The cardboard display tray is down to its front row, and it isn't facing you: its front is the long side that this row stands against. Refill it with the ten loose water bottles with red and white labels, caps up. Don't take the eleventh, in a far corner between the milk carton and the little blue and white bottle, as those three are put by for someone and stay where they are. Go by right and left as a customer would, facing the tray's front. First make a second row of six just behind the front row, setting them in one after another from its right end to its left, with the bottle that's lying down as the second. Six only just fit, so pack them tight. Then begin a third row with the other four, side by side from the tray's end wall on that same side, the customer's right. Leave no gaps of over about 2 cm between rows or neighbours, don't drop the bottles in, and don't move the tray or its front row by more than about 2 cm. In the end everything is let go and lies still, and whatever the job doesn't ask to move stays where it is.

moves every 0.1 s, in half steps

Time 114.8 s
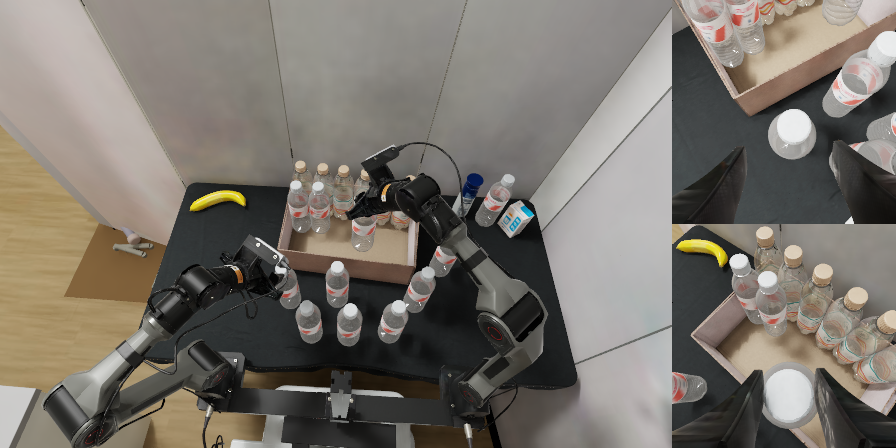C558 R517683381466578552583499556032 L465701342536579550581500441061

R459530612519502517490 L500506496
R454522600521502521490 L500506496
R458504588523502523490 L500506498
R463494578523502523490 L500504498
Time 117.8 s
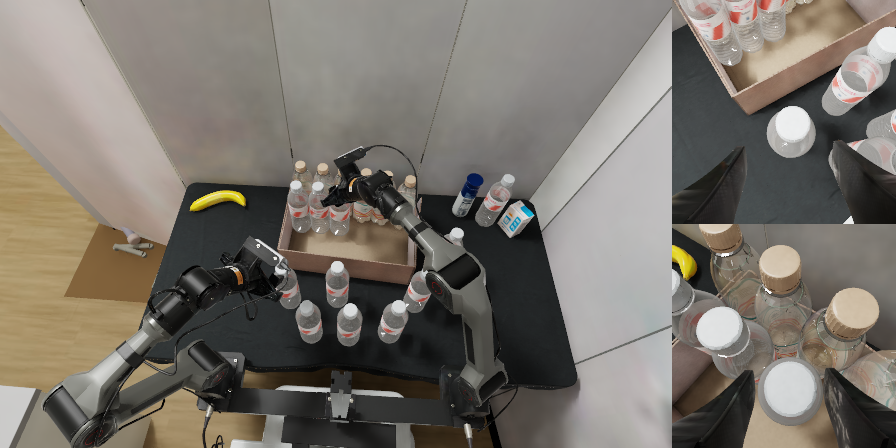C558 R503712408465578553584501554045 L465702341536579549581500441061

R500496496
R502496498
R502496498
R502496498
R502496498
R502496498
R502496498
R500496498
R500496498
R504476494 L506512506
R508458490 L515522513
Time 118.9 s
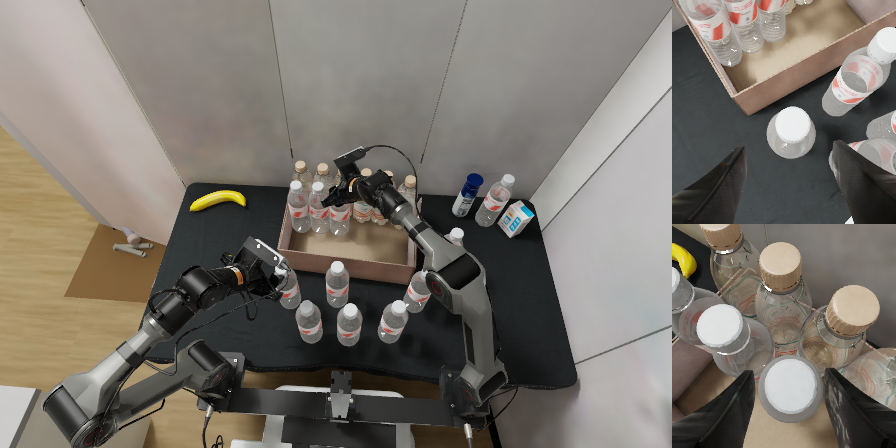C558 R504711407466578552584501554045 L466702342537578550581500441061

R523438471498500500500 L521534521502500502500
R536426452 L523540527
R561442425496500500517 L521542527
R580468404494500498517 L519538525
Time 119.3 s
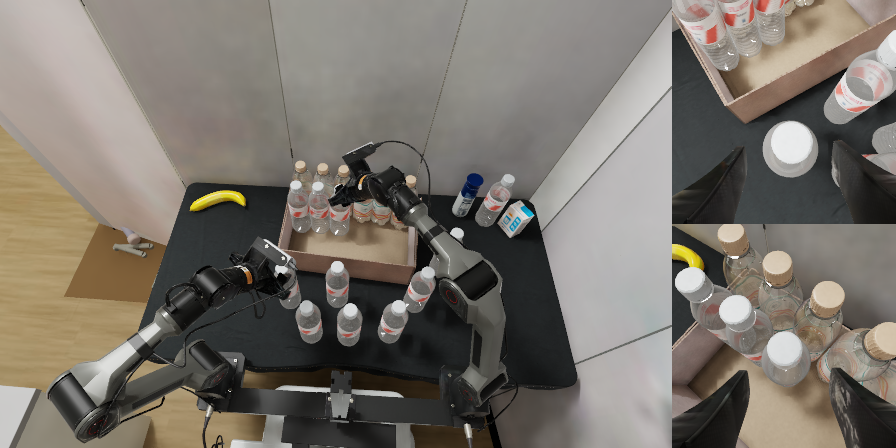C558 R510701398467579551584501554057 L469708345537578551581500441061

R593490390494502498509 L515528517
R599496388496502500500 L511522514
R601492387 L506514508500502500460
R601490387502504504500 L504508504500502502460
